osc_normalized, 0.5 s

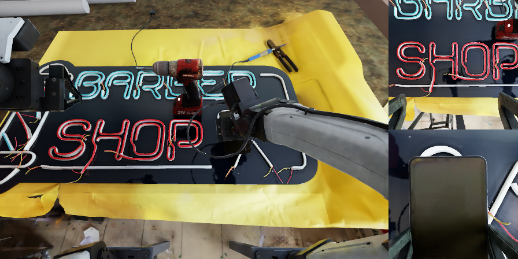R 357 -108 53, 42 -1 -91, 7 -100 4, 80. L 281 279 311, 47 0 -88, 2 -100 1, 98. Camera 72 13 558, 50 1 -87, 0 -100 -1

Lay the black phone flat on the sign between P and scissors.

[-0.105, 0.222, -0.114, 0.028, -0.016, -0.032, -0.48, 0.000, 0.000, 0.000, 0.000, 0.000, 0.000, -1.00]
